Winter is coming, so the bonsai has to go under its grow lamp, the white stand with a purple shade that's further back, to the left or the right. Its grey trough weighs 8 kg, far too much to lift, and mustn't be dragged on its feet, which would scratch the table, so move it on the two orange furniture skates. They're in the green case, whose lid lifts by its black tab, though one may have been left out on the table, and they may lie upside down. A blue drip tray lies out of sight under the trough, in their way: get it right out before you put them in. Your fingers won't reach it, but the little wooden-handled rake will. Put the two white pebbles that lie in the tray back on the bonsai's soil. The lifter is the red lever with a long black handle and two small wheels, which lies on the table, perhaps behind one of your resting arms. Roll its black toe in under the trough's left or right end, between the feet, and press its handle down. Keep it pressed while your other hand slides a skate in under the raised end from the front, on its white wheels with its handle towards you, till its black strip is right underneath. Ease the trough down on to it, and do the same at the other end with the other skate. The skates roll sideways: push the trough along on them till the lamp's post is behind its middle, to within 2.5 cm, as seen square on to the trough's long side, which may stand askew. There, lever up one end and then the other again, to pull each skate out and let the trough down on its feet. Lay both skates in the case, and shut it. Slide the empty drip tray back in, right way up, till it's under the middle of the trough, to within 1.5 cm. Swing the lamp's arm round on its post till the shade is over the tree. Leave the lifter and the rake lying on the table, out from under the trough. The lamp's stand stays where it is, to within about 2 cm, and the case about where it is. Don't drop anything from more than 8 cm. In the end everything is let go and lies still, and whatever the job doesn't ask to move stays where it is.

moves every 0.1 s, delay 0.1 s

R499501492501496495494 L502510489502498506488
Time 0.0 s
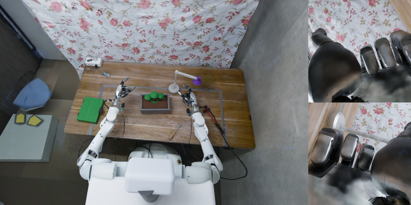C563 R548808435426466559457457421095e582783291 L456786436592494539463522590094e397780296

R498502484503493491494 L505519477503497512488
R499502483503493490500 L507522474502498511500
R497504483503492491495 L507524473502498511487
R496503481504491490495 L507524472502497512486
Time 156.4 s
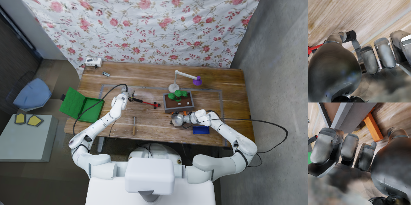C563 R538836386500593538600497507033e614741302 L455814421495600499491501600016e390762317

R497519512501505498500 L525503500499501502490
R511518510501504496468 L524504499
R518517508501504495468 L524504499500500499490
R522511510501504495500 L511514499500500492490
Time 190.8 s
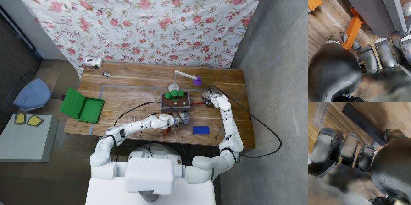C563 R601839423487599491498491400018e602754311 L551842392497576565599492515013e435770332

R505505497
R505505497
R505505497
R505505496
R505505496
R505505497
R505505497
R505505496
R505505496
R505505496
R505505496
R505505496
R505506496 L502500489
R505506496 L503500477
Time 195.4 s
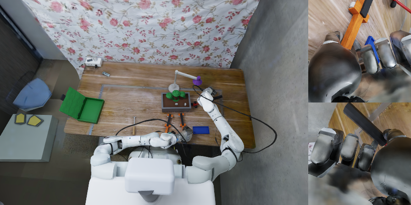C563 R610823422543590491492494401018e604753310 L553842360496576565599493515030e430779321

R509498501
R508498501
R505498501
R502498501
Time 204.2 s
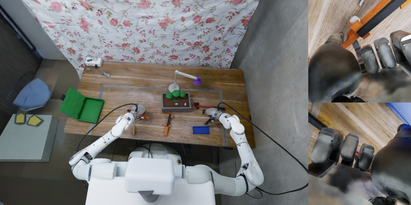C563 R595829382465593490498489401072e616749270 L473826389496600502522499598014e389774294

R496498484502499501500e497509478 L464500512500488500490
R497499489 L476500508500492500490
R499498489502500501500 L477500507500492500490
R498498487 L471500509500490500490
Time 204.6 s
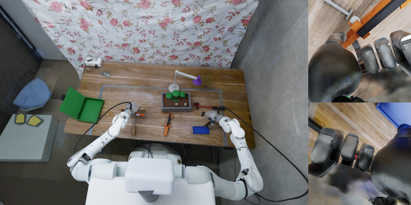C563 R593829378464593492499491400072e615751264 L462826394496600501509499600014e387773292

R497498484502499500500 L464500511500488500490
R499499489 L476500507499493500490
R499500489502500501500 L477500506499493500490e495495499
R498501488503500501500 L470500509500490500490
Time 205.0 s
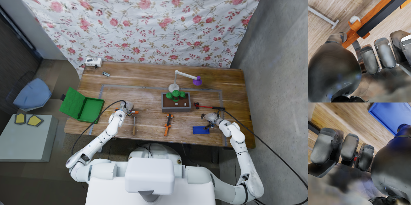C563 R591829373463593495500494400072e614752258 L451826398496600500496500600014e386772291

R497503484 L463499512501488500490
R499502489501500500500 L476499507500493500490
R500503490502500500500 L477500506500493500490
R499505489503499500500 L471499508500490499490
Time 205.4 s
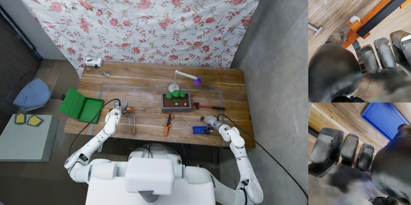C563 R589830368463593497500497400072e613753252 L440826402496600500484499599014e384771291

R498507485502499500500 L464499510500488500490
R499504490 L477500506500493500490
R501501496 L478500506501493499490
R502498501 L471499508501490499490
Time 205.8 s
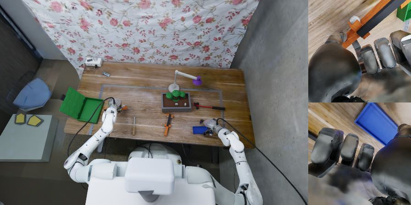C563 R588833364462593499500499400072e611754247 L429826406496600500472499596014e384771291

R502498502 L463500509500488500490
R502498502 L477499506500492500490
R502498502 L477497507501492500490
R502498501 L471498508501490499490
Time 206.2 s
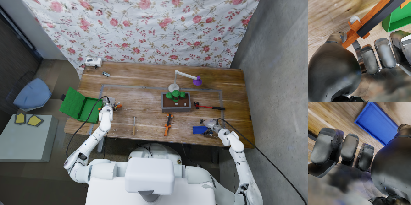C563 R588833364462593499500499400072e611754247 L417826409496600500459499591014e384771291

R501499501 L464498510501488499490
L477497507501492499490
L477498506501491500490
L471499507501489500490
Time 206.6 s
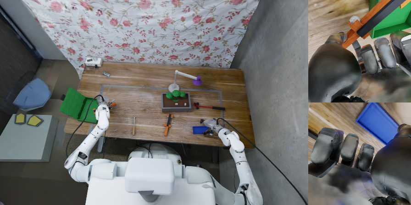C563 R588832364463593500501500400072e611754247 L406826412496600500447498585014e385771292

L465499508501487499490
L479498506501492499490
L479497506501491499490
L472498506501488499490
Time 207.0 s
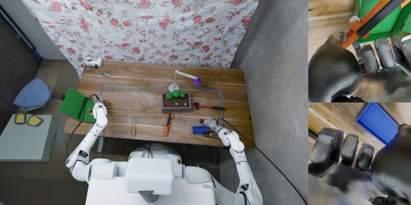C563 R588832364463593500501500400072e611754247 L395826415497600500436498577014e386771295

L469498507501487499490
L469498507501486499490
L467498506502484499490
L477499505501488499490
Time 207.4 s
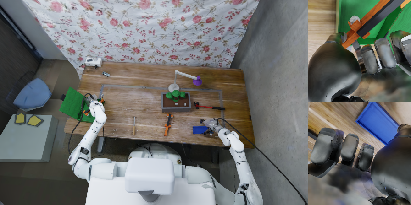C563 R588832364463593499501500400072e611754247 L382826417497600501422497563014e388772299

L479499504500488499490e504496517
L476498504500485499490e506496521
L481496504501488500490
L487496504501490500490
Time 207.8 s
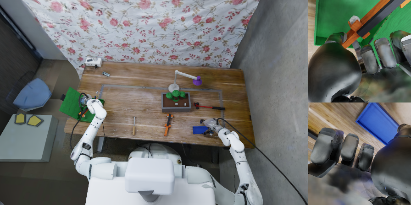C563 R588832364463593499501500400072e611754247 L371826418497600500411497546014e391771305

L488499501499489499490
L488498502499489499490
L492496504500493499490
L496500503500495499490
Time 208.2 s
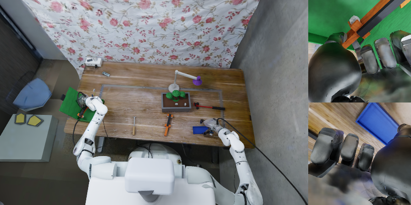C563 R588832364463593499501500400072e611754247 L366826418497600499406498534014e394770311

L496504500499495499490e513506508
L497506500499495499490e515507508
L499507500500494498490
L499507500499495499490
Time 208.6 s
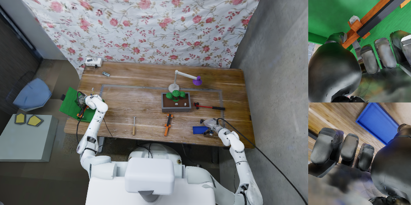C563 R588832364463593499501500400072e611754247 L363827418498600498404498526014e398771315

L498504501499496499490
L500502501
Le505503501
L502499501e504503500
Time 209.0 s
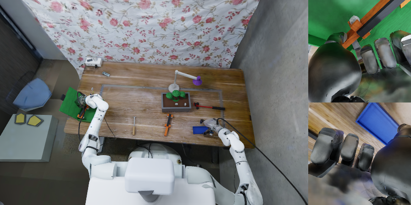C563 R588832364463593499501500400072e611754247 L362828418498600496402499522014e400771317

L503502500
L502503499
L501502499
hold
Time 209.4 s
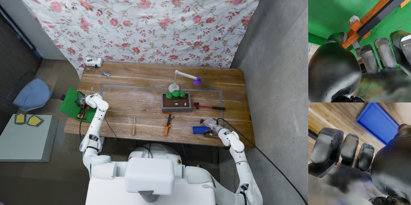C563 R588832364463593499501500400072e611754247 L362828419499600497402499522014e401771317

hold
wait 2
L500509502500501501490
L500516503499502501490
L502519502498502500490
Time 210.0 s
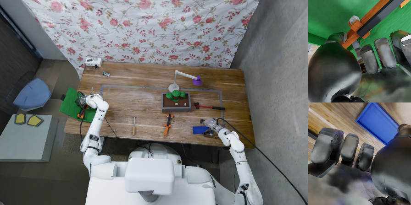C563 R588832364463593499501500400072e611754247 L362830419498600497403498523014e402772317

L501515501
L500511500
L500509500
L500507500e509505500
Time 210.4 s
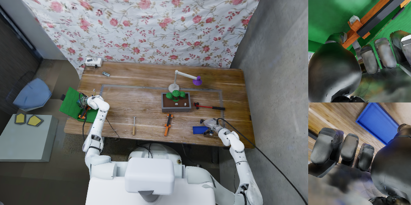C563 R588832364463593499501500400072e611754247 L362835420497600496403498524014e404773318

L500507500e509505500
L502509499
L501510498
L500507499
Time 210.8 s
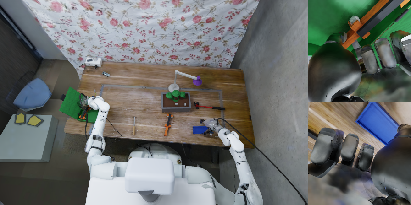C563 R588832364463593499501500400072e611754247 L362838420497600496403498524014e407775318

L500504499500500500515
L500501500500500500515
L500501500500500500510
hold
